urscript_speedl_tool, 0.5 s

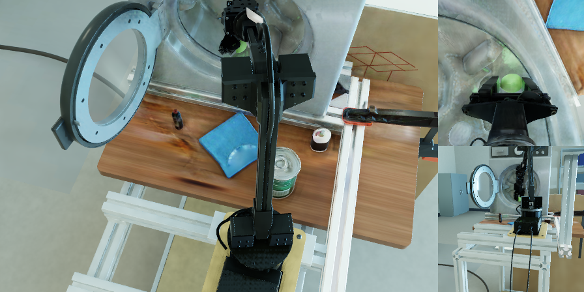R 34 722 653, -1 91 42, -75 27 -61, 37. Camera 864, 0 86 50, 100 1 0

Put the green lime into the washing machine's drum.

speedl(in_tool([-0.001, -0.012, 0.024, -0.01, 0.03, 0.02]), a=5)
rq_move(125)
